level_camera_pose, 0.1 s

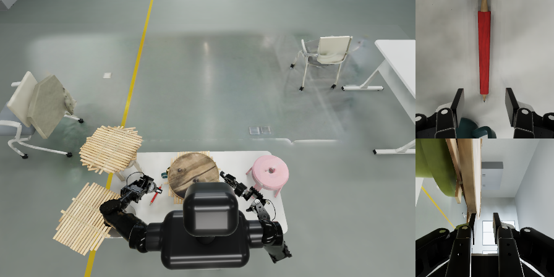R 104 1148 457, -73 -1 69, 1 -100 0, 24. L -329 1377 434, 8 98 19, -91 0 41, 51. Camera 1431, 1 85 52, 100 -2 0
R526787364427499569501400500024 L418844359508598519409500541051

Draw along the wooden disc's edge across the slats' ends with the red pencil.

R534786365427502569499400501024 L418844359508598519409500541052
